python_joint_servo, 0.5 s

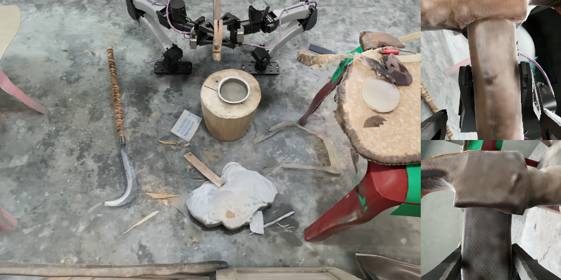R joints 45 32 41 -4 -16 76, 150 -11 402, 47 88 9, 28 -5 -96, 34. L joints -60 29 36 1 6 -72, 117 -10 388, 40 -91 13, -35 -2 94, 75. Camera 1056 -48 1297, -45 1 -89, 0 100 1
right.servo_j([0.786, 0.553, 0.716, -0.066, -0.287, 1.324])
right.gripper.move(0.034)
left.servo_j([-1.056, 0.513, 0.625, 0.019, 0.100, -1.251])
left.gripper.move(0.075)

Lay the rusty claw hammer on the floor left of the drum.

right.servo_j([0.788, 0.548, 0.712, -0.023, -0.278, 1.325])
right.gripper.move(0.000)
left.servo_j([-1.059, 0.530, 0.616, 0.069, 0.093, -1.250])
left.gripper.move(0.004)
